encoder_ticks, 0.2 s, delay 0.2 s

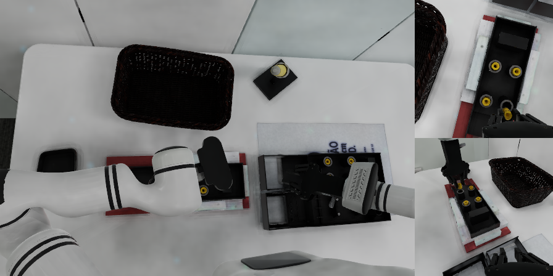R joints 11 67 -152 -115 -124 -15 161, 216 -101 109, 28 65 -71, 92 -39 0, 15. L joints -39 -81 -38 -121 -57 86 174, 194 187 96, 0 -1 -100, -97 -26 0, 15. Camera 148 208 858, 22 -14 -97, -4 -99 14
2178,2805,315,736,633,1880,3878,15,1601,1125,1614,675,1404,3023,4032,15

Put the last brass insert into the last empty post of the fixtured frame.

2178,2805,315,736,633,1880,3878,16,1593,1099,1627,679,1420,3034,4010,0
